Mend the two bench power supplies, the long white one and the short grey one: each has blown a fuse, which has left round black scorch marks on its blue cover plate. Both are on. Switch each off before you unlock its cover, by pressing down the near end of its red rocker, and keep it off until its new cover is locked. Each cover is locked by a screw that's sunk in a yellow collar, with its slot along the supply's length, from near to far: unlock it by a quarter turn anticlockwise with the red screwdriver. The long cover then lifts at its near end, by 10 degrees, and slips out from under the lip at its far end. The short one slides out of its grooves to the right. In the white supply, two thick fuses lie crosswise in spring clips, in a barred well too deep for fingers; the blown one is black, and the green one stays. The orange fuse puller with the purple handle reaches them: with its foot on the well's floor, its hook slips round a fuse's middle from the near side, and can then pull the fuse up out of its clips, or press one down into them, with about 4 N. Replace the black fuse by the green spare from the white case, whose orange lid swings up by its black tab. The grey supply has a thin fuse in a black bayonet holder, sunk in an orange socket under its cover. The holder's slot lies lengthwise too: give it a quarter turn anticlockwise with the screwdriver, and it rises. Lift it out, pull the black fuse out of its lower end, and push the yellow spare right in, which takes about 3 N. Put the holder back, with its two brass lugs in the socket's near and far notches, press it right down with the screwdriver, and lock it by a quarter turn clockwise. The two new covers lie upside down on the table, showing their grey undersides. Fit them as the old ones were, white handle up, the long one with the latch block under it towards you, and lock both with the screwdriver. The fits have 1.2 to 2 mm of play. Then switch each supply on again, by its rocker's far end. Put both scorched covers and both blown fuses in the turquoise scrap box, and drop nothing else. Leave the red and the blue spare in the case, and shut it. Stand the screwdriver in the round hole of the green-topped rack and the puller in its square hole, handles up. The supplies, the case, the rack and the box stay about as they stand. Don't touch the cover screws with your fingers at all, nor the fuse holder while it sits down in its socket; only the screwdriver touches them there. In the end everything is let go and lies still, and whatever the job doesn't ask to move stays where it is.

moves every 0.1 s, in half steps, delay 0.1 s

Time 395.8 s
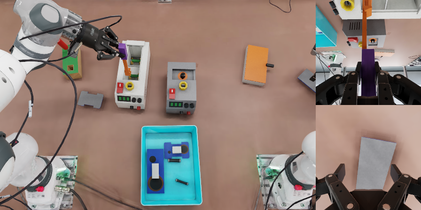C571 R687747370502598481565513575082e661604296 L464684367574567495507499600024e405598258

R531502459491510474500 L433456528506494496490
R531504459491510474500 L421474526504494496490
R533506457489510472500 L411486523504494496490
R521506461491508480500 L429492518504496496490
R515520464490506484505 L427496518506496496490
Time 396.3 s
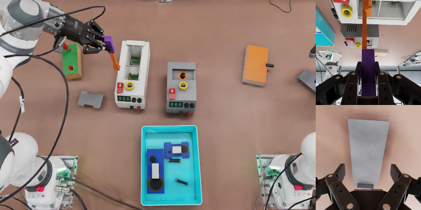C571 R694747367518596477572503570082e660604297 L450680371575566500501500600024e405597257

R513536466490504488505 L423498520506498496490
R515552464490504488505 L411498521506498496490e463488517
R509550470490504494500 L429496518506500496490
R503552476492502498500 L427496520506500494490
R498548484494500502500 L425498520506500492490
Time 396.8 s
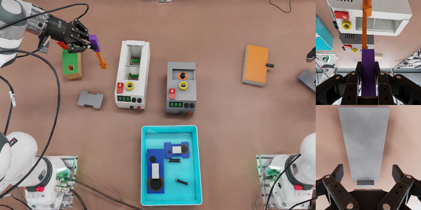C571 R696751364526593474574499567087e661606299 L436681373574568503496499600024e403597259

R500548490 L413502523506498492490
R500540492 L431500520504500490490
R500532494 L429500522504500490490
R500524494 L425502524504500490490
R500520496 L413504527506500490490
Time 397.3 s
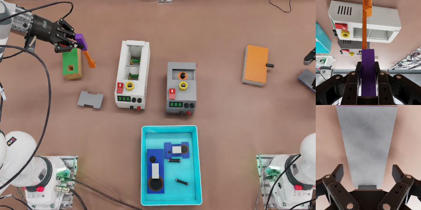C571 R696755363525593473574499567087e662607301 L424683375573568507492499600024e400596261

R500516498 L433500524506502490490
R500512498 L429500526506500490490
R500508500 L427500528504500490490
L413502531504500492490e417488540
L433498530506502492490
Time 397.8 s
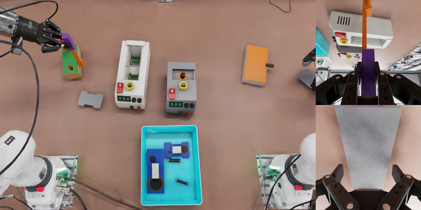C571 R696758363525593472574501568087e663609302 L409685377573568510487499599024e395595265

L429500534506500490490
R500496498 L425506538506500490490
R500496498 L413510539506498492490
R500496498 L413528539508498492490
R500496498 L425542540508500492490
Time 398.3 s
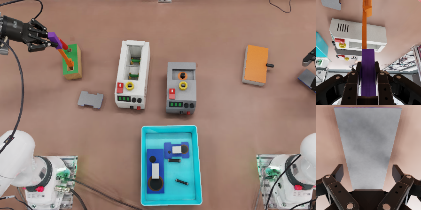C571 R696758363525593472574501568087e663609303 L395686379573567513483500599024e387594268

R500496498 L443548534508500492490
R500496498 L465550531506502494490
R500496498 L479548527506504494490
R500496498 L487544524506504496490
R500496498 L493540522508504496490
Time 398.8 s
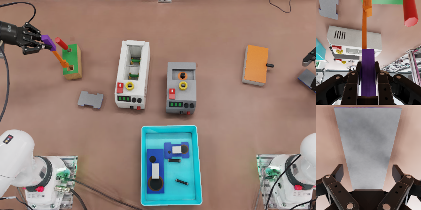C571 R696758363525593472574501568087e663609303 L388694381574566514482500598024e379594273

R500496498 L495536520508504496490
R500496498 L497536518506506498490
R500496498 L498536516506504498490
R500496498 L500538516506504498490
R500496498 L500538516506504498490
